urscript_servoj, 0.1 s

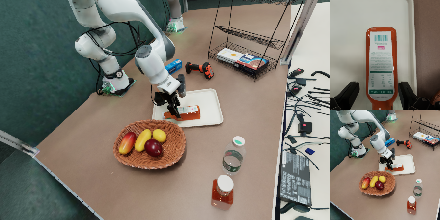R joints -8 18 -4 -135 32 162 -66, 538 -116 58, 20 11 -97, 44 -90 -1, 68. Camera 824 -542 635, -46 51 -73, 86 46 -21
servoj([-0.1338, 0.3110, -0.0710, -2.3551, 0.5602, 2.8213, -1.1588])
rq_move(0)

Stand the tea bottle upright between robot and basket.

servoj([-0.1552, 0.4090, -0.0424, -2.2925, 0.5896, 2.8537, -1.1913])
